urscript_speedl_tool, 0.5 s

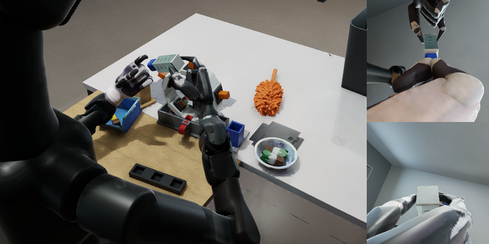R -27 490 790, -76 -60 26, 50 -28 82, 31, tips -14 87 168, -12 133 175, -20 98 121, -39 101 117, -57 106 111. L -125 535 861, 41 -74 -54, 51 -30 80, 42, tips 8 95 165, 7 156 177, 24 114 117, 31 107 108, 55 106 110. Camera 834, -1 65 76, 100 2 0

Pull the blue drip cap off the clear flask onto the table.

speedl(in_tool([0.007, -0.006, 0.019, -0.02, 0.12, -0.01]), a=5) # right
rq_move(255) # right
set_thumb([0.000, 0.000, 0.000]) # right
set_index([0.000, 0.000, 0.000]) # right
set_middle([0.000, 0.000, 0.000]) # right
set_ring([0.000, 0.000, 0.000]) # right
set_little([0.000, 0.000, 0.000]) # right
speedl(in_tool([0.000, 0.000, 0.000, 0.00, 0.00, 0.00]), a=5) # left
rq_move(108) # left
set_thumb([0.000, 0.000, 0.000]) # left
set_index([0.000, 0.000, 0.000]) # left
set_middle([0.000, 0.000, 0.000]) # left
set_ring([0.000, 0.000, 0.000]) # left
set_little([0.000, 0.000, 0.000]) # left
